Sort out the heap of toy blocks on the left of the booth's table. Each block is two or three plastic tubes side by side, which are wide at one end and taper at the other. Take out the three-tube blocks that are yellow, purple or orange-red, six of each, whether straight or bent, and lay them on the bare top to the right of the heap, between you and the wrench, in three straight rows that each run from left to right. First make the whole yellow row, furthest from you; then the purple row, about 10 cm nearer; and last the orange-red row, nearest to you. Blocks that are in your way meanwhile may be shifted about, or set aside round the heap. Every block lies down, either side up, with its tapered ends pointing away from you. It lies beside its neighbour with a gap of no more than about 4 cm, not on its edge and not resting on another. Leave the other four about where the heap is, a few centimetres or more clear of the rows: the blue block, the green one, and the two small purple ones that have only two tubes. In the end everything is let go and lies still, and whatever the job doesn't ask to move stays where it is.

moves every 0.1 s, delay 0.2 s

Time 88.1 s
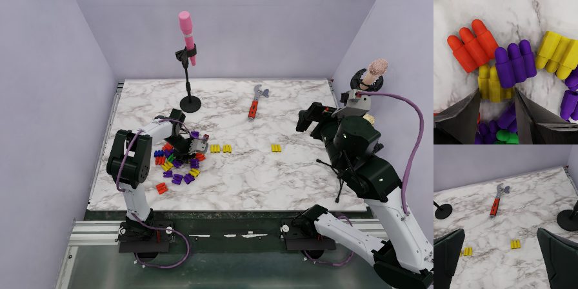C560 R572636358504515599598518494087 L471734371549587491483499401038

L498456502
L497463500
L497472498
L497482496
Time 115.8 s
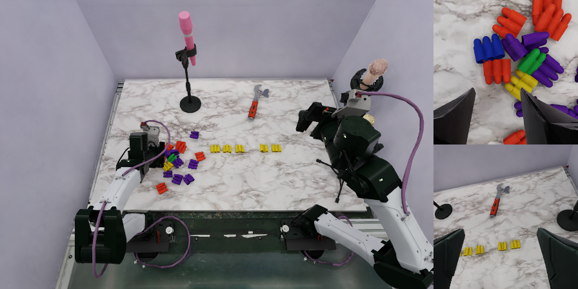C560 R572636358504515599598518494087 L438721367507572569599500490051

L498501499
hold
hold
hold
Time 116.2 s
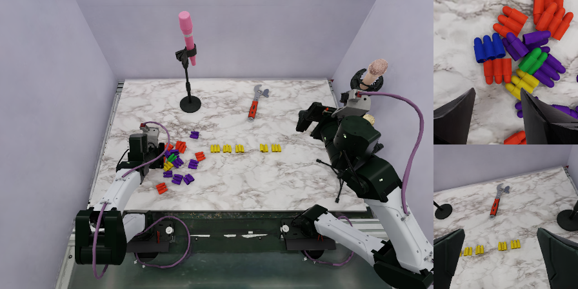C560 R572636358504515599598518494087 L437722366507571570599500490051

hold
hold
hold
hold
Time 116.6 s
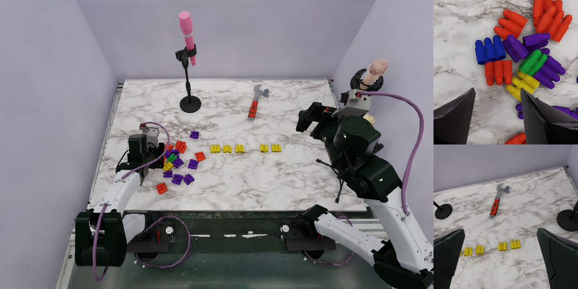C560 R572636358504515599598518494087 L437721366507570571599501489051

L499510503499499500500
L498517506
L498517506
L499517507
L500512509
